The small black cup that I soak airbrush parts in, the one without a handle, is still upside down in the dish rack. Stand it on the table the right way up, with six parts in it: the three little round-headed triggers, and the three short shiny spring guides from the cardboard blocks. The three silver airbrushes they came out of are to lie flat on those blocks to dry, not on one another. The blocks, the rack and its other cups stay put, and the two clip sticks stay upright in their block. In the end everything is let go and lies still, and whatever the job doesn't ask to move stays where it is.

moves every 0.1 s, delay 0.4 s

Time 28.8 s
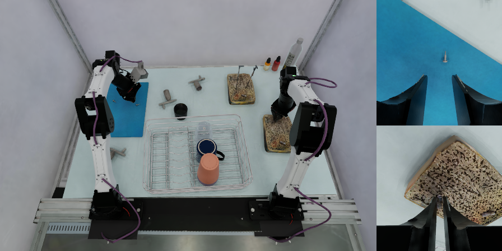C559 R596725392523596514564496423006 L429724422539589523553499415035

R441423511521465497495
R441426510520464496495
R436432510520462496495
R433436510522460495495
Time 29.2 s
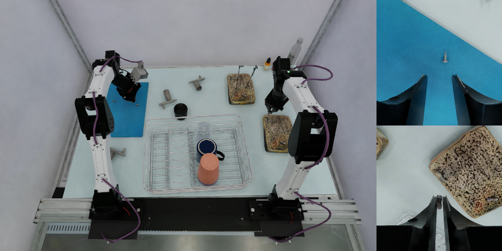C559 R584709395521593532578504438006 L429724422539589523553499415035

R431445510523459495495
R430449512525458495495
R428456516526457496495
R425462518526457497495
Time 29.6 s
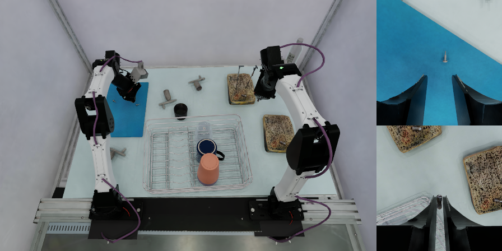C559 R567690398510584553594509468006 L429724422539589523553499415035

R418476518520455499495 L505508499500501500500
R411488517514453500495 L511515497
R409507517508453500495 L514519497500502500500
R408522518505454500495 L515514502503502500500
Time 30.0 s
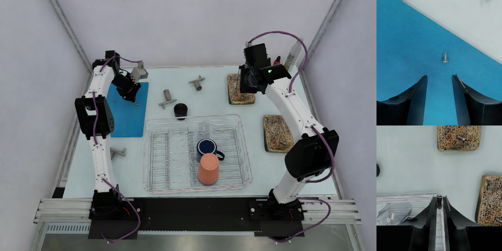C559 R548680400492575566600505506006 L429724422539589523553499415035

R413536513503456500495 L509505509506501500500
R417540510503457501495 L503502511507500500500
R420541509504459502495 L499498511506499500500
R421541509505460503495 L498496511506498500500
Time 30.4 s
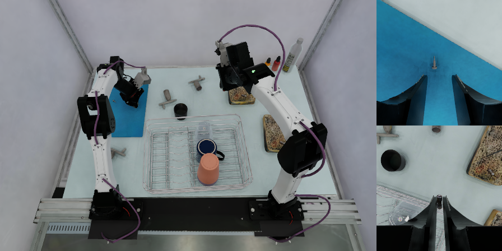C559 R526680404467569564590501544006 L432731418540590517551494414035

R426539507505463504495 L498496510506498500500
R431536505505465505495 L498498507504498500500
R445524502505471505495 L498500507504499500500
R456513501505477505495 L498501507504499500500
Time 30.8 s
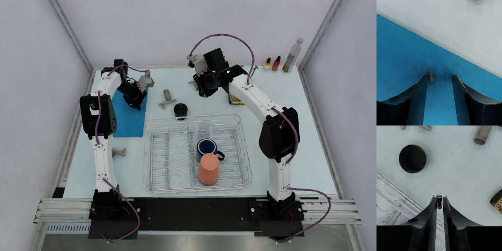C559 R506698407450574545569502573006 L434735419540590517549495413035

R470501497504484505495 L498501507504499500500
R478493496504488505495 L499501507504499500500
R483492493502491505495 L498501507503499500500
R484493494502492505495 L498501507503499500500
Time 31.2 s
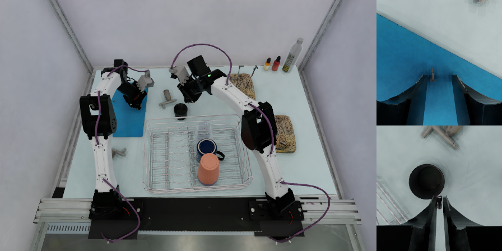C559 R490713410441575530548502588006 L434735419540590519550496413035

R484493494502493505495 L498501507503499500500
R485493494502493505495 L499501506
R486493495502494505495 L499501505
R489494497502495504495 L498501503
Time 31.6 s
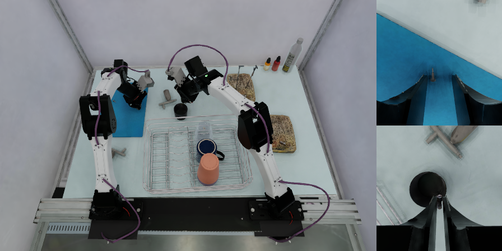C559 R488713410439574528542501591006 L434735419540590519550497413035

R493495500502497503495 L499501501
R498497502
R500498502
R501499502
